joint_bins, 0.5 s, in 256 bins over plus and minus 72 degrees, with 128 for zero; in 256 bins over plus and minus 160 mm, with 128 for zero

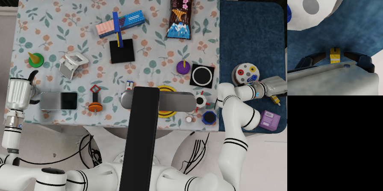R joints 65 -94 -14 -53 58 64 -62, 393 -536 7, -26 -17 -95, 60 -80 -2, 34, tips -4 74 130, -2 129 136, -12 91 82, -30 90 78, -49 95 76. L joints -8 -67 0 -90 86 83 9, 350 408 132, 44 -40 -80, 88 1 48, 105, tips 14 36 132, 14 156 141, 22 87 83, 39 88 76, 57 95 71. Camera 70 -19 1449, 20 1 -98, 5 -100 0

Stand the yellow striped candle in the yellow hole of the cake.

129 131 128 124 128 129 129 0 128 134 126 128 123 126 128 128 128 128 128 128 128 128 128 128 128 128 128 128 128 128 255 128 128 128 128 128 128 128 128 128 128 128 128 128 128 128
